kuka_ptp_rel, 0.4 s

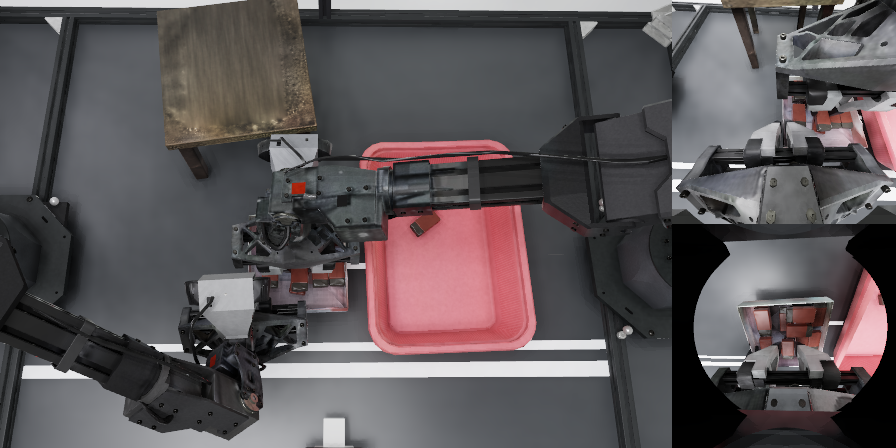R joints -3 39 -21 6 75 85, -8 44 63, -11 0 -99, 3 -100 0, 22. L joints -27 27 15 -139 -80 40, -32 111 53, 75 4 -66, 5 -100 0, 2. Camera -172 0 795, 29 -1 -96, 0 -100 1

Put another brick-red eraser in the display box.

R: PTP_REL {A1 -0.12, A2 -0.94, A3 -1.34, A4 0.03, A5 1.28, A6 0.42}
R: GRIP(33.9)
L: GRIP(0.0)
